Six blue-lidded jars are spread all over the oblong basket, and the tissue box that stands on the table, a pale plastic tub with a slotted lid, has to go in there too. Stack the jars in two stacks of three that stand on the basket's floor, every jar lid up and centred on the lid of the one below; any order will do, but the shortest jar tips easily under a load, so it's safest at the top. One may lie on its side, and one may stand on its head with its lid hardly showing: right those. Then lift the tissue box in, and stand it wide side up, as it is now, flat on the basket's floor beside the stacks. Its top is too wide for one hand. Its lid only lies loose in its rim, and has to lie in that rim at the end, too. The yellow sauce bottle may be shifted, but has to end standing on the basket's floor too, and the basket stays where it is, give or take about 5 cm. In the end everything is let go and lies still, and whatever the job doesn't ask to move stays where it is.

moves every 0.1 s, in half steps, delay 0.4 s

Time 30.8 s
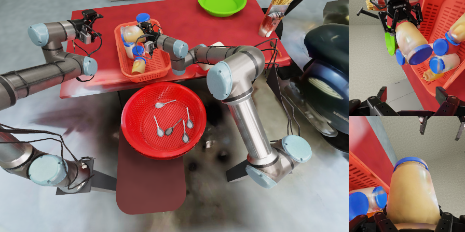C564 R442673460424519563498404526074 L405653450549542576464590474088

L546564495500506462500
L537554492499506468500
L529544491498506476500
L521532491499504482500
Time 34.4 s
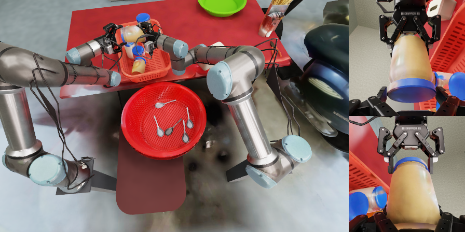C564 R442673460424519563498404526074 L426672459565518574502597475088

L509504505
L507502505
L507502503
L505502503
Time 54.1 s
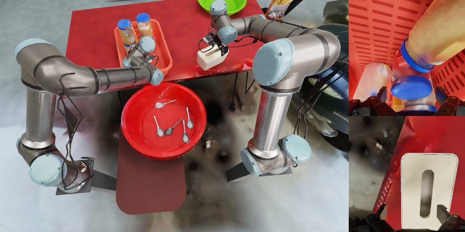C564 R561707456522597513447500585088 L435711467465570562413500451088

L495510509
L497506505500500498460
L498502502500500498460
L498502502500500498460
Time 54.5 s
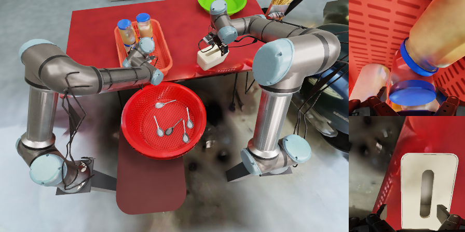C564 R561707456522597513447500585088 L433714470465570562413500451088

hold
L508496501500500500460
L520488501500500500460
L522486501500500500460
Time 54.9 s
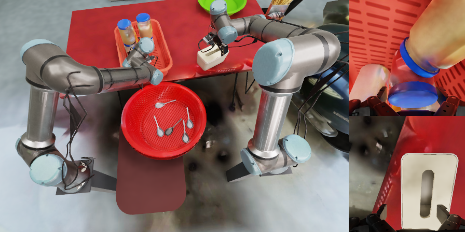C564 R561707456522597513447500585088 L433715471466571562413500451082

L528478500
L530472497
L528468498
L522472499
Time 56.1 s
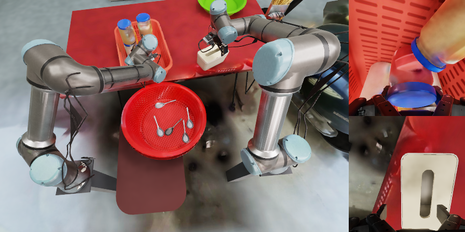C564 R561707456522597513447500585088 L438711471466571562413500452077

hold
hold
hold
L505462503498504500490
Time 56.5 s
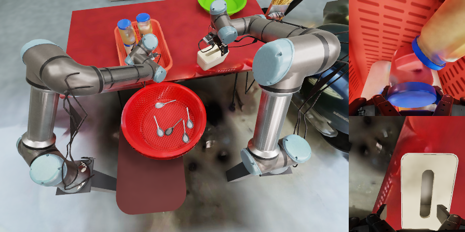C564 R561707456522597513447500585088 L438710471466571562413501452077

L513362508496516499490
L519230505494532499490
L515248504494528499490
L508298499496522499490
L497242482496530499490
L484198462496536499490
L484240464496530499490
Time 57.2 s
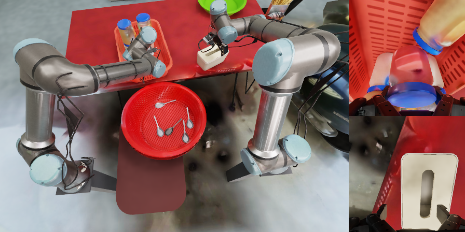C564 R561707456522597513447500585088 L440696472470572563410500456077

L480264461498528498490
L483344470498518500490
L487404480500512500490
L492448487500506500490
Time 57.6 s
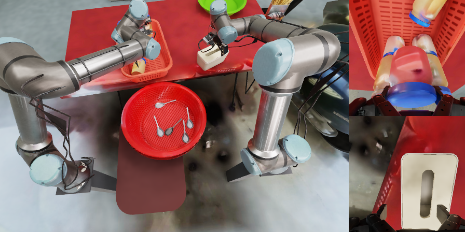C564 R561707456522597513447500585088 L441671471477573564406500466077

L495476495
L497488496
L498494498
hold
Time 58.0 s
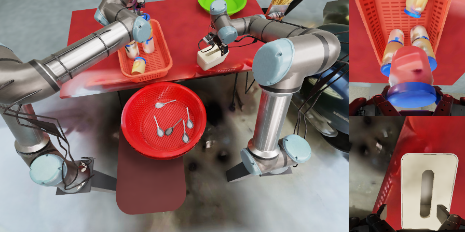C564 R561707456522597513447500585088 L439644467484574566403500476077

hold
hold
hold
hold
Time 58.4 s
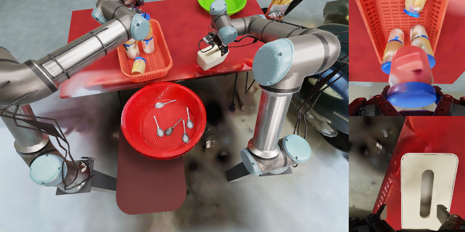C564 R561707456522597513447500585088 L438641466485574566403500477077

L509506519500504500490
L526516565500510500490
L547532622500518500490
L559552671500526502490
L558564691502530502490
L547562669502528502490
L531548621502520502490
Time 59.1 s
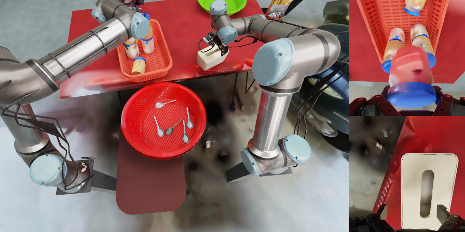C564 R561707456522597513447500585088 L438641467485574566402500478077

L518532574502512502490
L508520539502506502490
L505512519
L504508510
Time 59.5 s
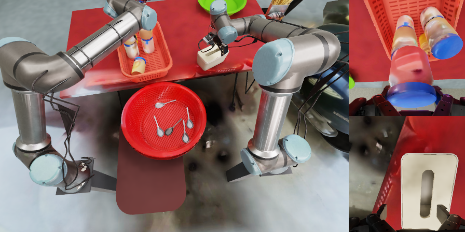C564 R561707456522597513447500585088 L446647489493573568401500490077

L503506506
L500506502
L500504502
hold
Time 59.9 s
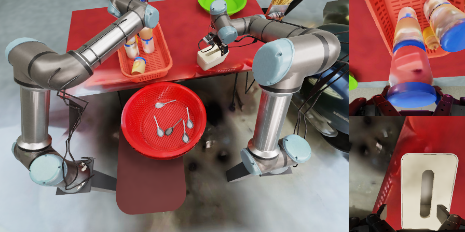C564 R561707456522597513447500585088 L447649495495573569400499494077

hold
hold
hold
hold
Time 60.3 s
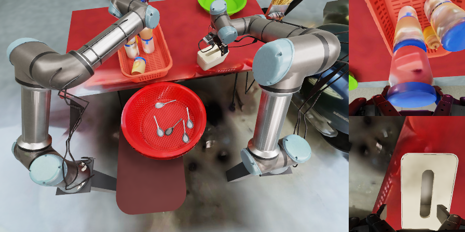C564 R561707456522597513447500585088 L448650496495572569400499494077

L500506498
L498514498
L498518498
L498518500
L500516500
L500512500
L500510500
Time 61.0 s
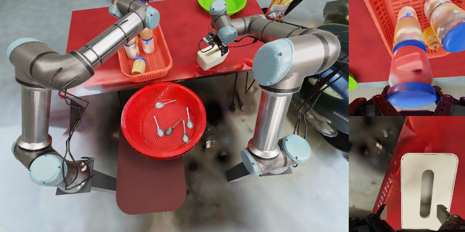C564 R561707456522597513447500585088 L447651496495573569400499494077

L500506500
L500504500500500500514
L500504500500500500511
L500502500500500500511
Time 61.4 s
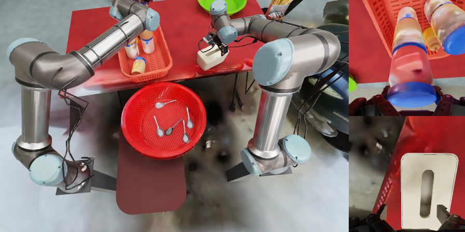C564 R561707456522597513447500585088 L447653496495573569400499494077

L500502500500500500511
L500500500500500500509
hold
L500498488
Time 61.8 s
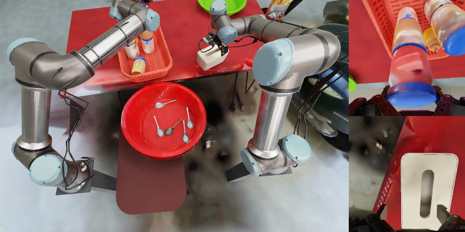C564 R561707456522597513447500585088 L447654496495572569400499494078

L502494475
L503490465
L505484457
L504484459
L503482457
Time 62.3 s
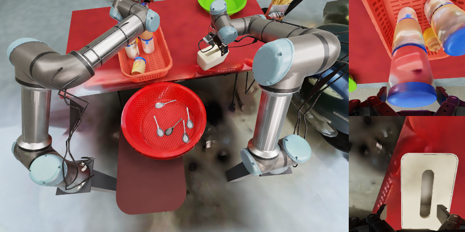C564 R561707456522597513447500585088 L447654496495573569400499494088

L504480459
L504480459
L504480461
L505482465
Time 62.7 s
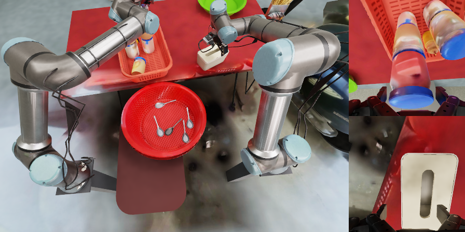C564 R561707456522597513447500585088 L447653491495573569400499494088

L503482467
L504484471
L504484473
L504478473
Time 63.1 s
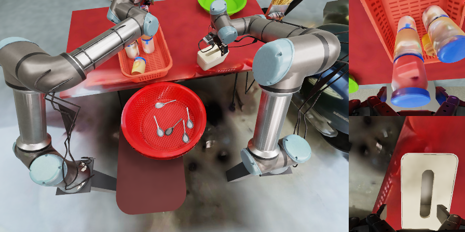C564 R561707456522597513447500585088 L448652487495573569400499494088

L504472471
L503466469
L503462467
L502468473
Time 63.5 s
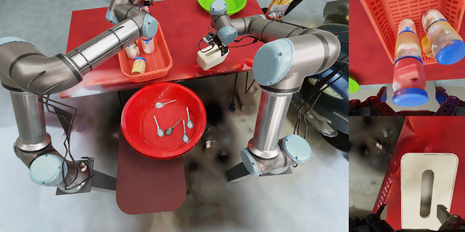C564 R561707456522597513447500585088 L448650483495573569400499494088

L501476480
L502484488
L501490492
L501494496
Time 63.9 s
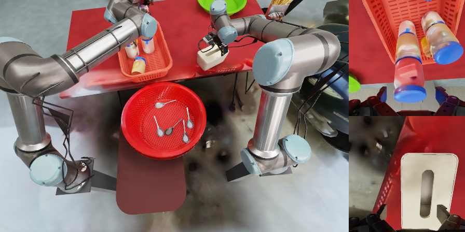C564 R561707456522597513447500585088 L448647480495573569400499494088

L502494498
L502496498
hold
hold
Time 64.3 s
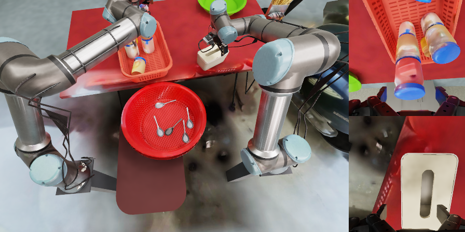C564 R561707456522597513447500585088 L448645478495573569400499494088

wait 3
L497536496492504501500
L488628476468510505500
L470748440436518506500
L471736442438516508500
L452808398416518505500
L460736415434514504500
L444774373417512501500
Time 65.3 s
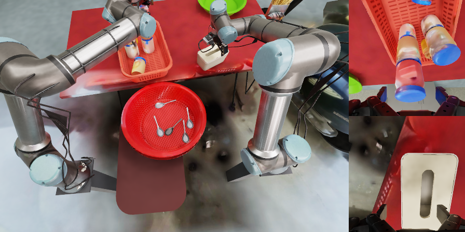C564 R561707456522597513447500585088 L448649477496575566400499495088

L456704398437508500500
L448714373429506497500
L453678384439504495500
L463634409453502497500
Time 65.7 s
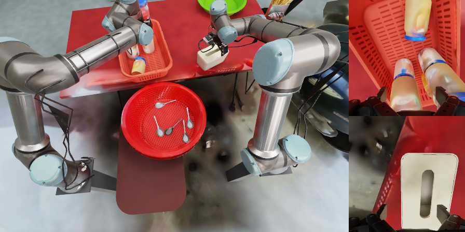C564 R561707456522597513447500585088 L444681468498591541400496504088

L476588439469502497500
L486550464482500499500
L491528481490500500500
L494516491
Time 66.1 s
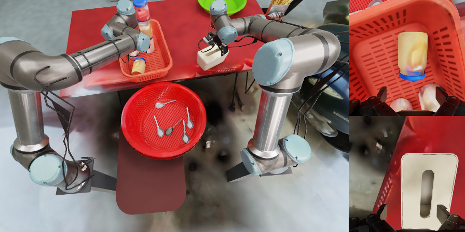C564 R561707456522597513447500585088 L438705454499599514400498507088

L495512495
L498508498
L498506500
L500502500
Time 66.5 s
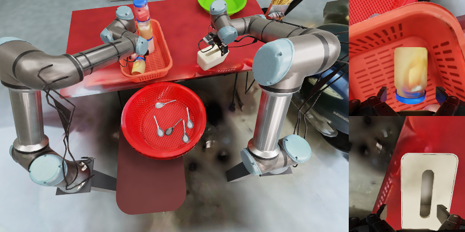C564 R561707456522597513447500585088 L436713448500600504400500508088

hold
hold
hold
hold
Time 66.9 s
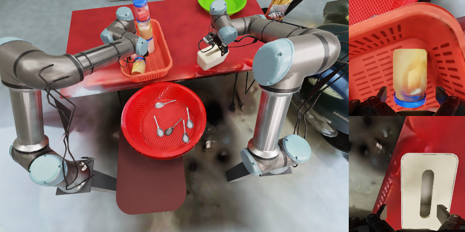C564 R561707456522597513447500585088 L436714448500600503400500508088

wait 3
L500508500
L500518500
L500530500
L500538500
L500546500
L500546500
L500544500
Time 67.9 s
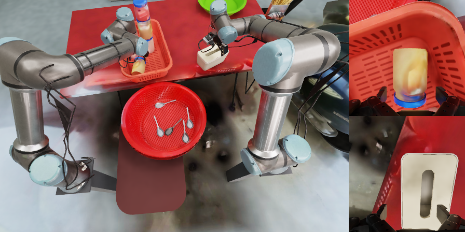C564 R561707456522597513447500585088 L436714448500600503400500508088

L498536500
L498532500
L498530500
L498530500
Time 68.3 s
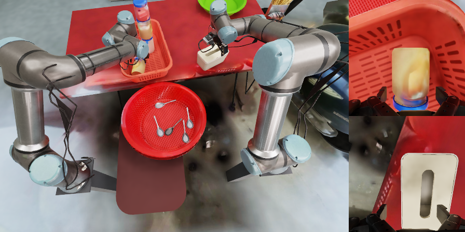C564 R561707456522597513447500585088 L436719448500600504400500508088

L498528500
L498528500
L498526500
L498524498
